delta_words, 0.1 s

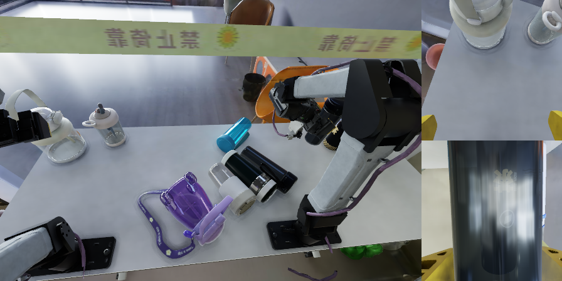R 422 391 450, 95 29 8, -9 0 100, 65. L -408 306 241, -21 87 44, 90 0 44, 93. Camera 542, 4 76 65, 100 -5 0

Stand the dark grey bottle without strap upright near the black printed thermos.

R right 3 down 17 away 2 tipaway 0 close 41 L right 0 tipaway 0 open 1
